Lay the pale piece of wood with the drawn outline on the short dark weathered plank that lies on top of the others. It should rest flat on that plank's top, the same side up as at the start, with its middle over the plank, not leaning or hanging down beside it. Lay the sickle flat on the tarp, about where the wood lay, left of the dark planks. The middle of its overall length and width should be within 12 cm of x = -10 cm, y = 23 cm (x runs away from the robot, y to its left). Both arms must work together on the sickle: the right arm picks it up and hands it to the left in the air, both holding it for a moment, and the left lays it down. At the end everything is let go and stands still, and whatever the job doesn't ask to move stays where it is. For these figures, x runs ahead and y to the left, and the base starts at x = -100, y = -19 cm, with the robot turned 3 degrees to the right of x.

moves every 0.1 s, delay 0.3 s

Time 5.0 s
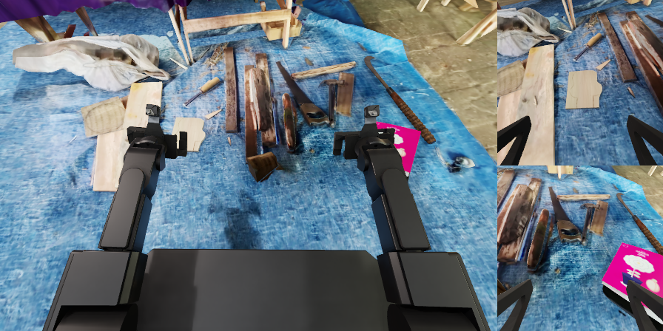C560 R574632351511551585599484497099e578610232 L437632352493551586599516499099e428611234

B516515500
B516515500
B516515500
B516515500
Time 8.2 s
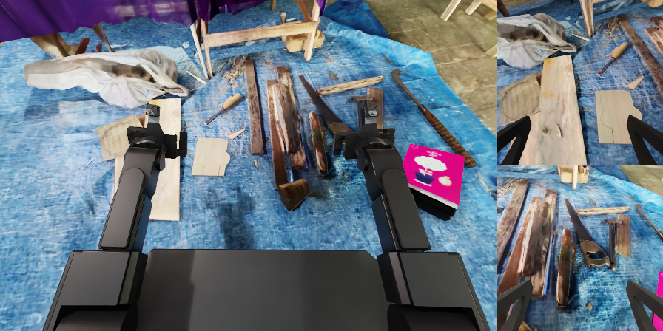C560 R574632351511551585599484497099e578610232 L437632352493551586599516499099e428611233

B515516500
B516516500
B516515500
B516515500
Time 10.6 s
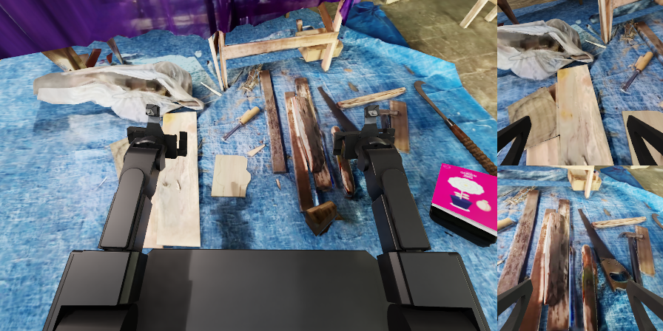C560 R574632351511551585599484497099e578610232 L437632352493551586599516499099e428611234

B516516500
B516515500
B516515500
B515515500
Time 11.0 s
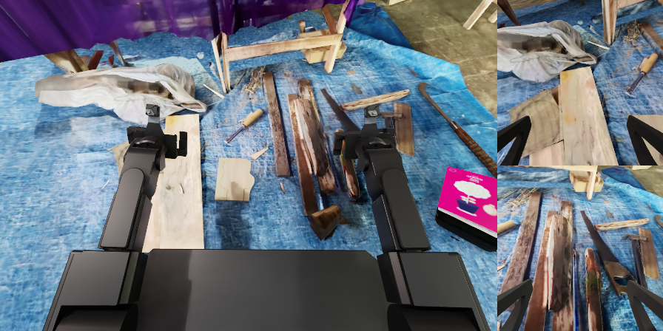C560 R574632351511551585599484497099e578610232 L437632352493551586599516499099e428611234

B512512500
B508508500
B505505500
hold
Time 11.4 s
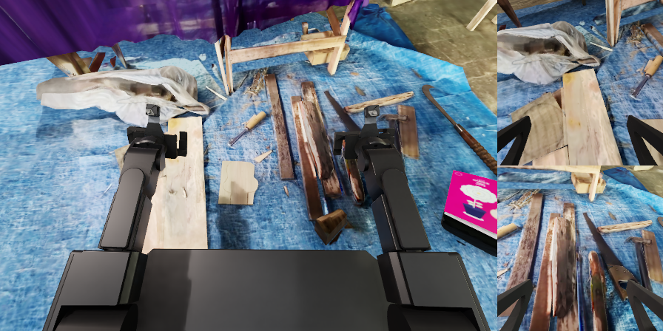C560 R574632351511551585599484497099e578610232 L437632352493551586599516499099e428611233

hold
hold
hold
L503499501500501499500e499500501
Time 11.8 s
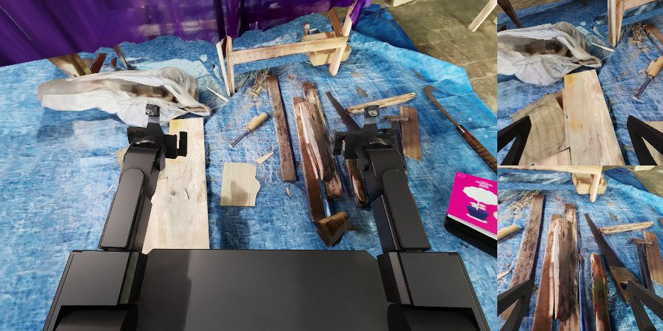C560 R574632351511551585599484497099e578610232 L437632352493551586599515499099e428611234

L512499504501503497500e497499505
L525499509501505494500e495497511
L539500513501509493500e492495518
L545498518502511491500e488492525
L546499517501512491500e484489530
L549505512499513491500e483487532
L551511507496513490500e484485533
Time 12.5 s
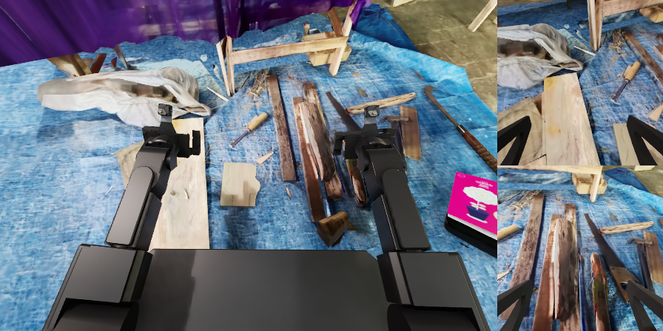C560 R574632351511551585599484497099e578610232 L452632355509549586599501489099e426609239

L546516503494512492500e484483535
L539521499492510493500e483481536
L529528494490509495500e483479535
L518534491489507497500e484478533
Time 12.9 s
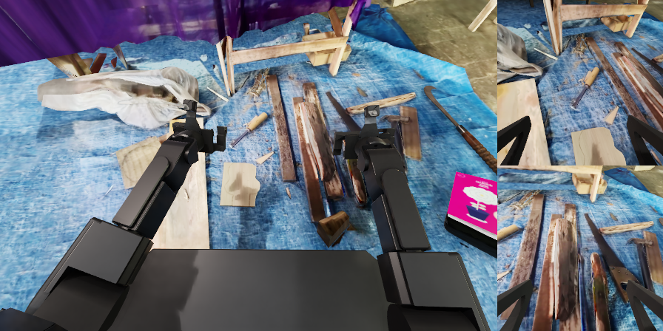C560 R574632351511551585599484497099e578610232 L474635357533549581594482472099e421604250

L505538489488504499500e484477532
L493541488487501502500e485476530
L482541488487499504500e486476528
L473539489488498506500e488477525
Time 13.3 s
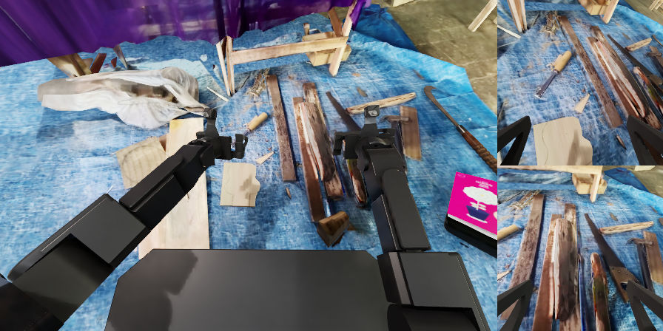C560 R574632351511551585599484497099e578610232 L486646352547556569588466468099e416597262

L465536490489497507500e488478521
L460531492491495508500e489480518
L459526494492495508500e491482515
L464520496494496507500e493484513
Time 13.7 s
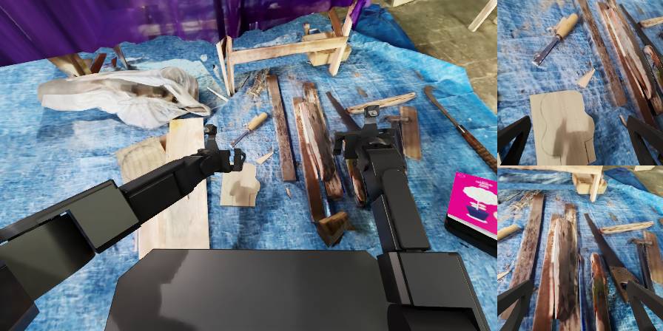C560 R574632351511551585599484497099e578610232 L481662346544569558590462478099e412590272

L469513500497496506500e495488510
L478507502498497505500e496491506
L486502503499499503500e497495503
L492499504
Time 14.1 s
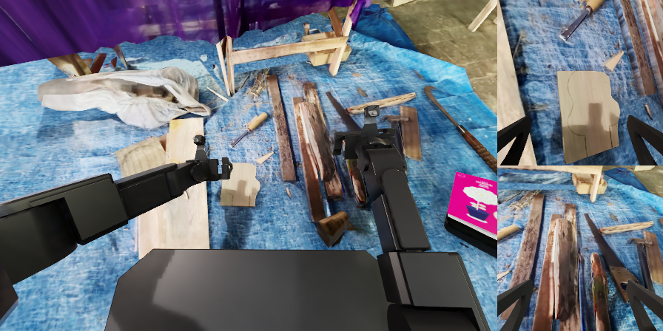C560 R574632351511551585599484497099e578610232 L470671343535577553593467487099e410585276

L492498505
L492498505
L492497505
L492497505
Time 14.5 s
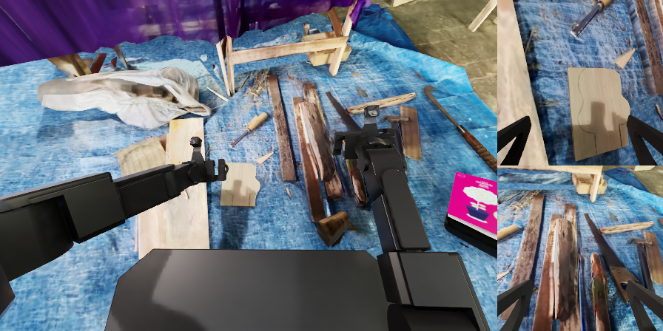C560 R574632351511551585599484497099e578610232 L468672343533578553594468488099e409584277

L494498504
L496500502
hold
hold
hold
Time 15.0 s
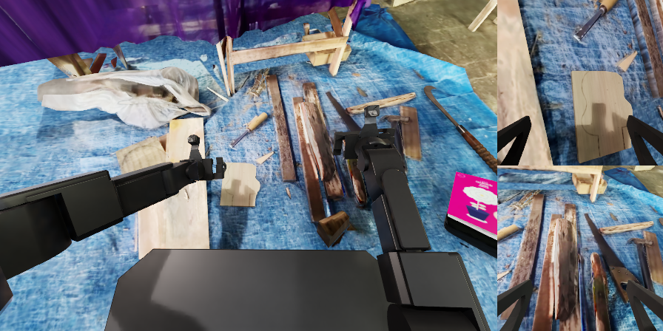C560 R574632351511551585599484497099e578610232 L466671344532578554595470489099e409583277

R497500502500499501500e500500502
R487499505501498503500e501499505
R473500509502496506500e502498510
R456500514502492509500e503496517
R448499518502490511500e505495524
R444502516500490512500e506493528
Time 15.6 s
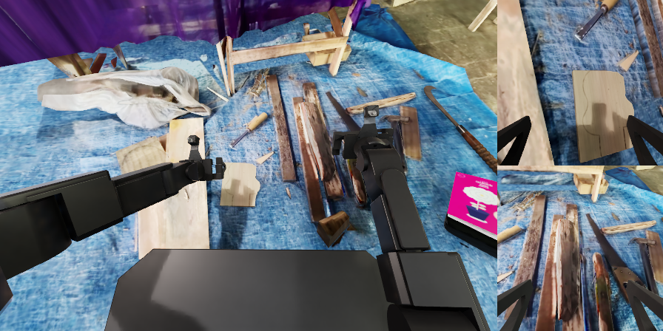C560 R570632352507550586599489498099e578610234 L466672344532578554595470489099e409583277

R441507511498490513500e508491530
R438511507497489513500e507489532
R439517502494489511500e507488534
R444523497492491509500e506486535
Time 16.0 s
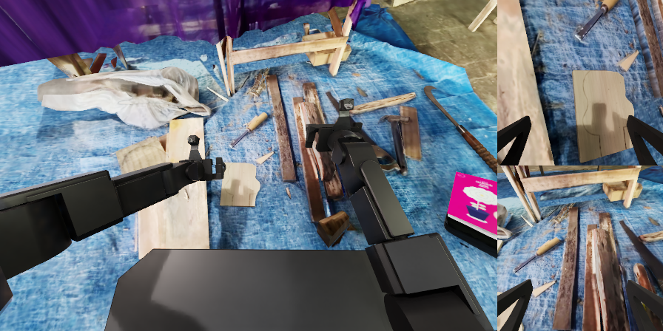C560 R545631357485547587599511511099e579608243 L466672344531578554595470489099e409583277

R450529492490492507500e506484535
R459535486488493504500e505483534
R471540483487495501500e505483532
R483543481486497499500e504482530
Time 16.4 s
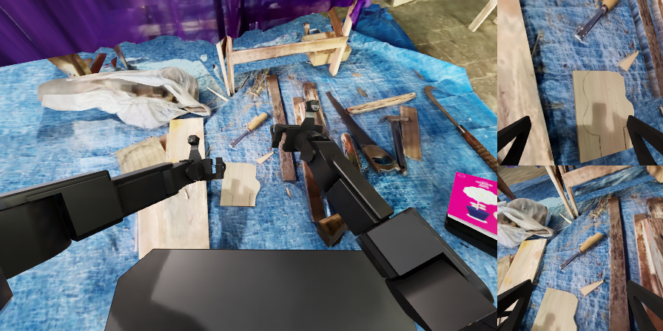C560 R519637356464550579592533521099e580604255 L466671344531578554595470489099e409583277

R494545481486499496500e503482529
R505544481487500493500e503482527
R514542482489501491500e503483524
R521538485490502491500e503485520
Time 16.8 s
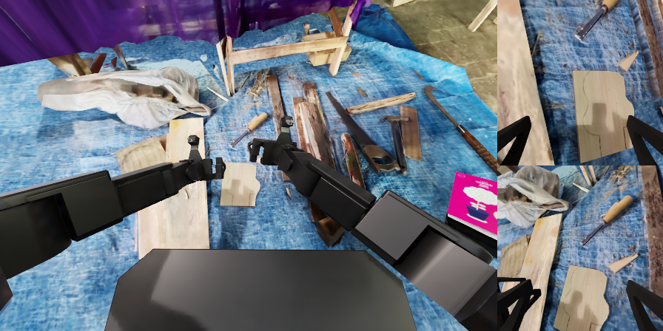C560 R507652348458562566589542518099e581598267 L466671344531578554595470489099e409583277

R525534488491502491500e503486517
R526527492493502491500e503488514
R525520495496502492500e503490510
R520512499498502495500e503493506
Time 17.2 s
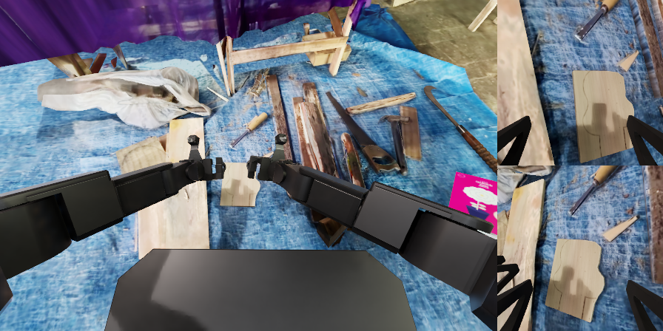C560 R509666340464575556592537510099e580593275 L466671344531578554595470489099e409583277

R515506502499501496500e503496503
R512502504
R510501505
R509501505
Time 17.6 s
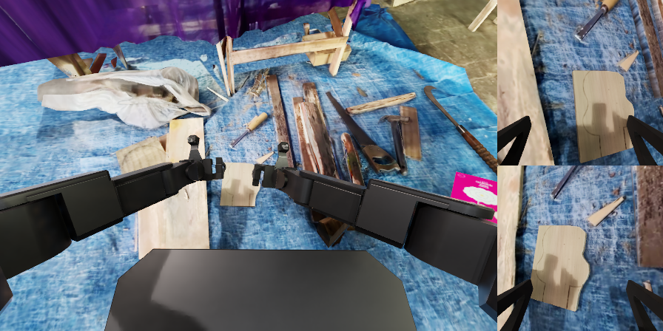C560 R513671337469579553594532507099e580591277 L466671344531578554595470489099e409583277

R509501505
R509501505
R508501503
R506501501
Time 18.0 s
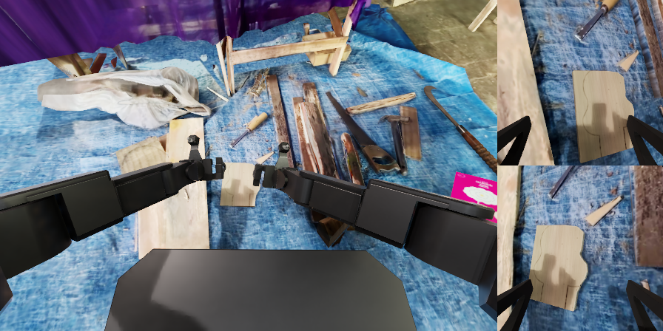C560 R513671338470579553595532507099e581591278 L466671344531578554595470489099e409583277

R503501500
hold
hold
hold
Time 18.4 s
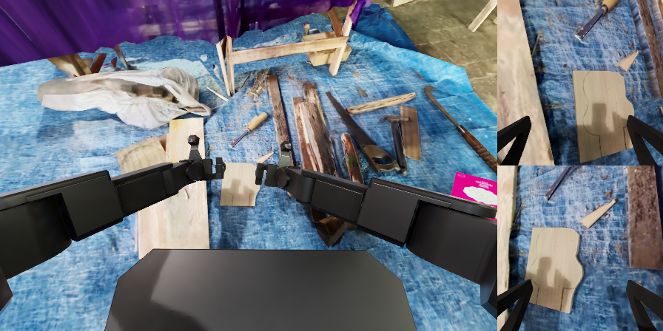C560 R515672338471579553595531506099e581590278 L466671344531578554595470489099e409583277

R500500500e500501500 L501500500e500501499
R500502500e500502500 L501501500e500502499
R500502500e500503500 L500502500e500503499
R500503500e500504500 L499504498e499504499
R497502499e500505500 L499505498e499505499
R497504498e500506500 L500504498e498505499
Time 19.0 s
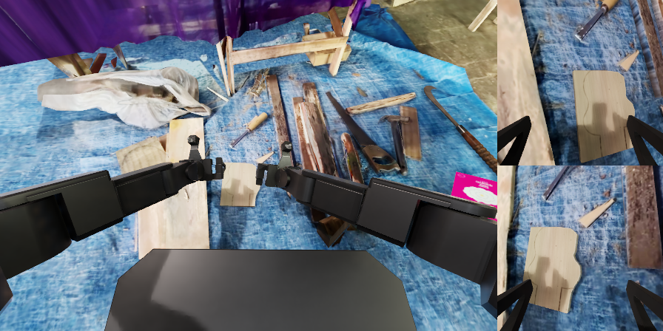C560 R516672339472580553595530506099e581590278 L465672344531578554595470488099e409583277

R495504497e500506501 L499504499e497505499
R495504498e500507501 L501504499e497506500
R494503498e501508501 L502505498e497507500
R493503497e501508501 L504505497e497508500
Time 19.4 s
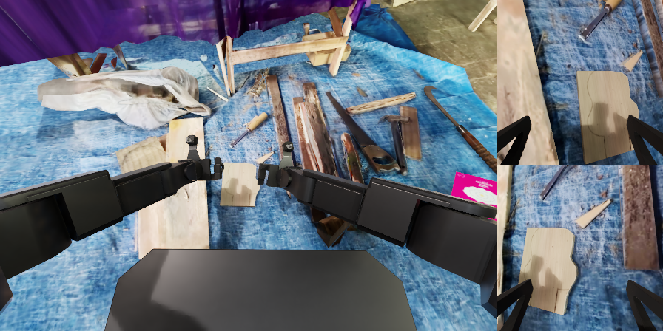C560 R518673339472580553596529506099e581590278 L464672345531578554595471488099e409583277

R489504496e500510500 L506507496e498510499
R492506497e500511500 L504508496e498510499
R494505497e501510501 L503507497e497510500
R491507497e500512500 L506508496e498511499
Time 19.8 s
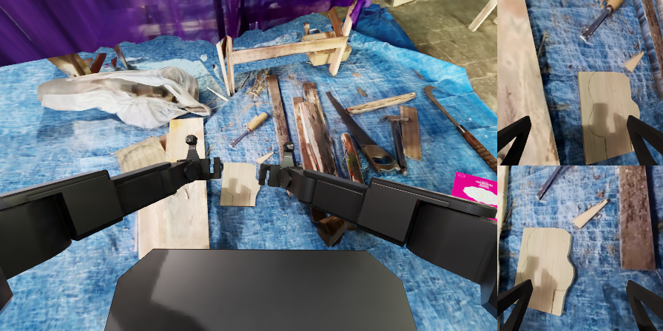C560 R518673339473580553596529506099e581590278 L463672345530578554595471488099e409583277

R492507497e500511500 L504509497e498511499
R494505498e501510502 L502508497e497510500
R491503498e501510502 L505508496e497510500
R488506496500499503500e500513500 L507509495e498512499
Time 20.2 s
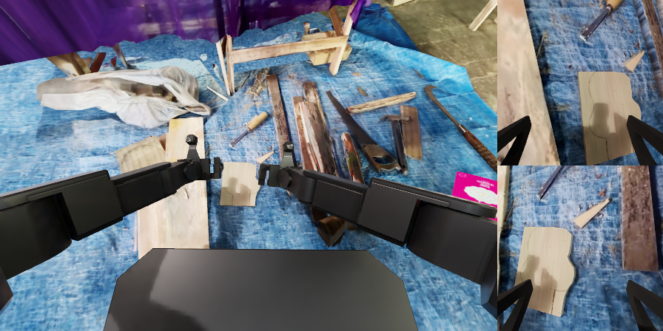C560 R519674340473580554596528506099e581590278 L463672345530578554595472488099e409583277

R492507497e500512500 L504510496e498512499
R491507496e500512500 L504509496e498511499
R492505497e500510500 L504508496e498509499
R493503497e501508501 L503505496e497507500
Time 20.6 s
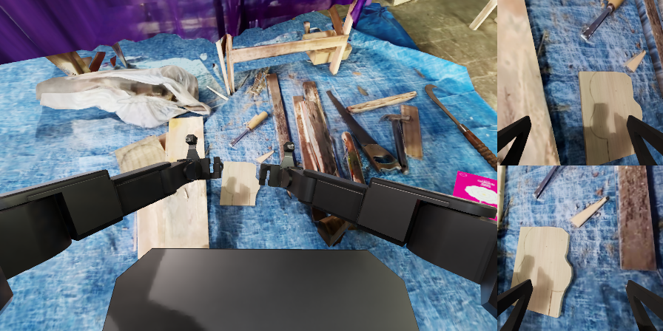C560 R518673339473580553596528505099e581590278 L463672345530578554595471489099e409583277

R492501498e501507502 L505504496e497507500
R491501498e501507502 L505504496e497507500
R491501497e501507502 L505504496e497507500
R492501498e501507502 L505504496e497507500
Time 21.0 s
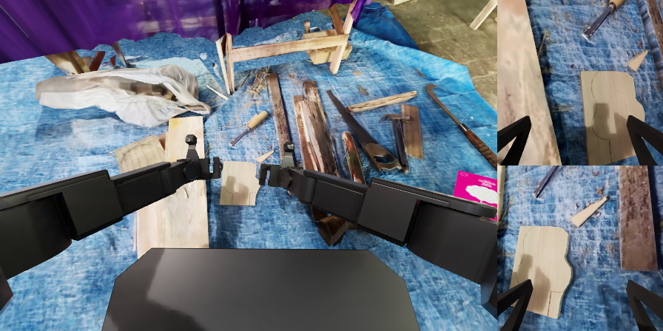C560 R518674339473580553596528506099e581590278 L463672345530578554595472488099e409583277

R492501498e502507502 L504505495e497507500
R495502497e503507502 L503504496e496506500
R498503497e504506501 L501503498e495505501
R500503498e505506502 Le495504502
Re505505502 Le495503502
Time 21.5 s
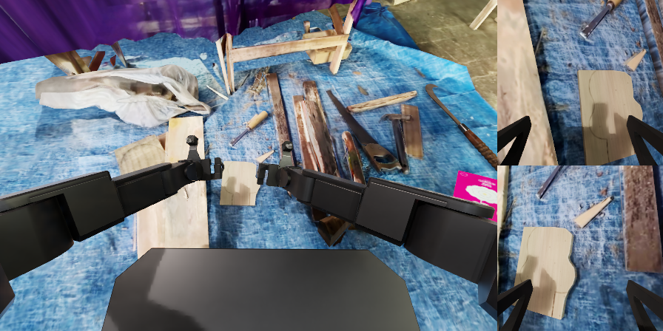C560 R516673339472580553595530506099e580591278 L464673344531578554595471489099e409584277

Re505505503 Le495503502
Re505505503 Le495503502
Re505505503 Le495503502
Re505505503 Le495503502
R499505500500500500460 L501505500500500500460
R498509500500500500460 L502509500500500500460
R496516499500500500460 L503518499500500500460
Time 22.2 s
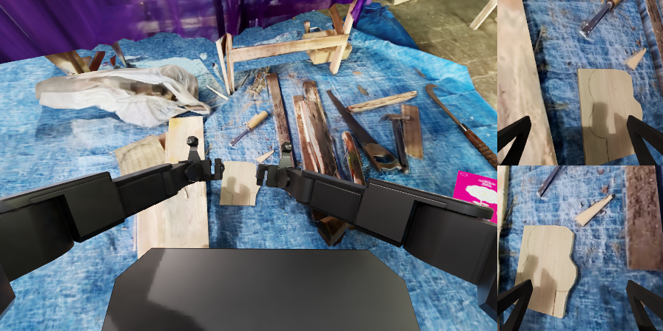C560 R516674339472580553595530506099e580591278 L464673344531578554595470489099e410584277

R496521499499500500460 L504524497499500500460
R497525498499501499460 L501529494498499501460
R499526500499501498468 L500529495499499502467
R499525499499501498488 L499528495499499502486
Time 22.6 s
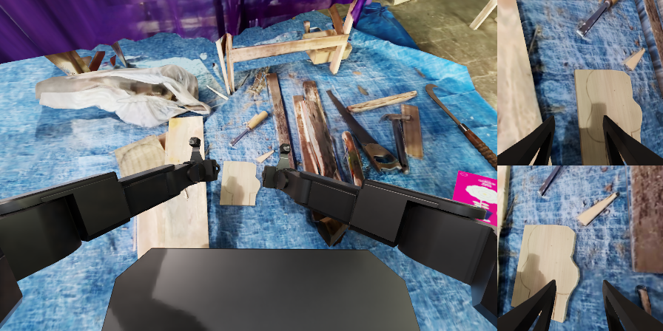C560 R514678339470579553595531507033e576592278 L467677345532578554594469488034e414586278

R500523499 L499525496
R502518498 L498520495
R503516498 L496517496
R502513499 L496516496
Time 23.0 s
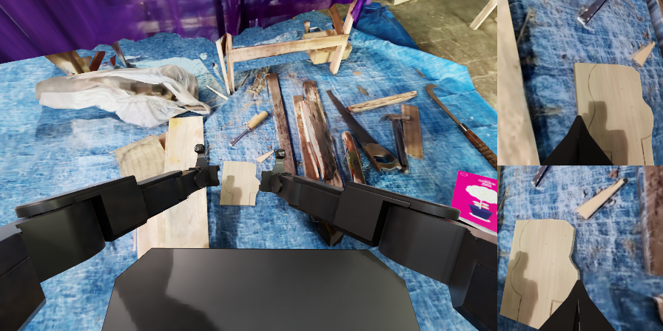C560 R512685340471579554595531506000e569594278 L469685345532578554594468489000e421589278

R501512499 L497515496
R500511499 L499514496
R501510499 L498511496
R502510499 L498512496
